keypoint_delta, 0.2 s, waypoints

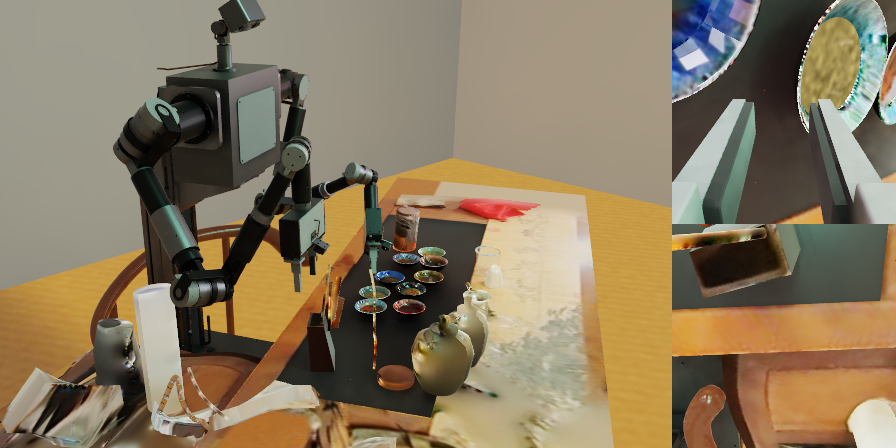R -67 650 1435, 3 100 1, -33 2 -94, 82. L 106 819 1856, 1 74 -67, 2 -67 -74, 18. Camera 876, 0 34 94, 100 0 0

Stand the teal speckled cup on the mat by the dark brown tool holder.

R500500500500501500500500500 L499500500501501502501495495
